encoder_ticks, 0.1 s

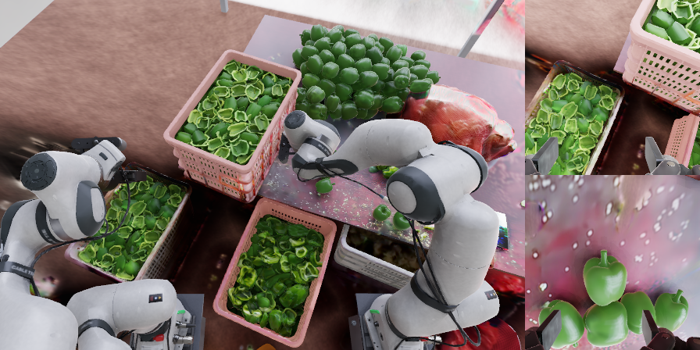R joints 12 30 18 -111 -37 131 -26, 563 -150 102, 12 -27 -95, 97 -17 17, 82. L joints 8 -62 4 -164 -2 127 10, 346 441 390, 45 -2 -89, 2 -100 3, 89. Camera -82 37 1186, 48 1 -88, 0 -100 -1
2179,2385,2252,789,1632,3544,1751,82,2135,1337,2098,185,2025,3496,2158,89

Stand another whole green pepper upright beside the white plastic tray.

2176,2397,2252,795,1636,3549,1746,83,2135,1337,2098,185,2025,3496,2158,89
